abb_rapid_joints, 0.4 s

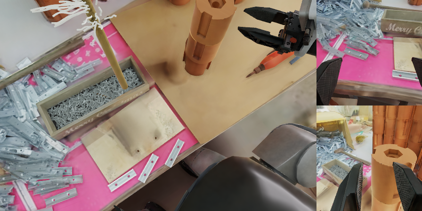R joints 45 -35 -71 -31 73 24 48, 168 -300 316, 95 29 -5, 29 -96 -1, 34. L joints 53 19 -8 -41 -7 -6 -1, 163 150 125, 95 -12 -31, -13 -99 -2, 82. Camera 119 16 756, 17 -21 -96, -79 -62 0
T_ROB_R: MoveAbsJ [45.4,-34.7,-71.5,-31.3,72.7,24.0,47.9], vmax, fine, tool0;
T_ROB_R: g_MoveTo 33.7;
T_ROB_L: MoveAbsJ [53.3,18.7,-8.2,-41.3,-7.1,-6.1,-1.2], vmax, fine, tool0;
T_ROB_L: g_MoveTo 82.2;

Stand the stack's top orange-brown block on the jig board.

T_ROB_R: MoveAbsJ [44.4,-36.2,-71.1,-28.5,71.6,24.0,46.0], vmax, fine, tool0;
T_ROB_R: g_MoveTo 34.1;
